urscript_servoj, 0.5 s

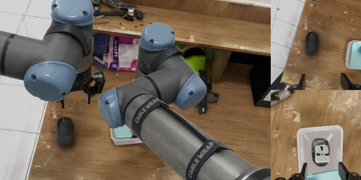R joints -56 -101 -109 -62 88 110, 506 -107 130, -1 -5 -100, -97 -24 2, 56. L joints -97 -89 -108 -74 90 -27, 448 81 228, 0 0 -100, 33 -94 0, 63. Camera -3 -6 952, 57 -7 -82, 6 -99 13
servoj([-0.9817, -1.7617, -1.9059, -1.0747, 1.5296, 1.9115]) # right
rq_move(92) # right
servoj([-1.6958, -1.5504, -1.8766, -1.2867, 1.5722, -0.4649]) # left
rq_move(73) # left

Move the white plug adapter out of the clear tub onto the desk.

servoj([-0.9827, -1.8023, -1.9459, -1.0044, 1.5310, 1.9143]) # right
rq_move(93) # right
servoj([-1.6962, -1.5511, -1.8759, -1.2855, 1.5740, -0.4648]) # left
rq_move(76) # left
